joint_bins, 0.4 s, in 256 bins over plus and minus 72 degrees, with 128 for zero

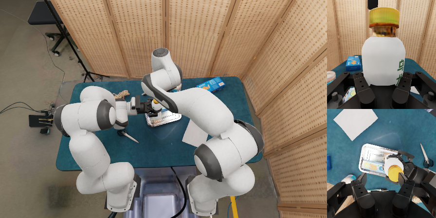R joints 28 -2 1 -117 0 114 132, 473 12 327, 0 0 -100, -53 85 0, 68. L joints 15 19 -12 -140 -92 98 111, 460 23 192, 13 -99 -5, -99 -14 5, 33. Camera -87 -29 1203, 46 3 -88, 4 -100 -1

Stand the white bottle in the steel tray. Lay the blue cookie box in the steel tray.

128 128 128 128 128 128 128 203 124 139 125 135 122 131 136 0
